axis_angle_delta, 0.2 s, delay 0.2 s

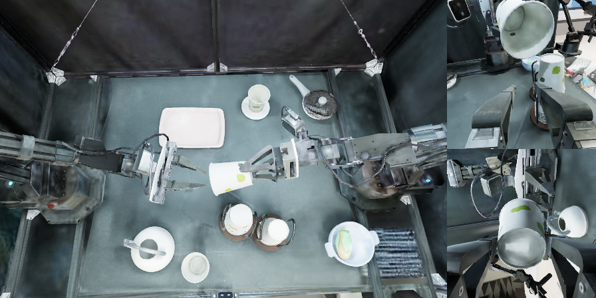R -30 -51 287, -6 97 -24, -4 -24 -97, 49. L -24 51 207, -22 -97 -3, -97 22 -3, 25. Camera -175 9 838, 34 -2 -94, -4 -100 1

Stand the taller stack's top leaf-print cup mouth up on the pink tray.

right position: 2.4 -0.3 -1.2; rotation: 0.98 -0.07 -0.17 19.8; gripper: 4.4
left position: 4.5 1.0 7.2; rotation: -0.76 0.18 0.62 12.0; gripper: 2.6
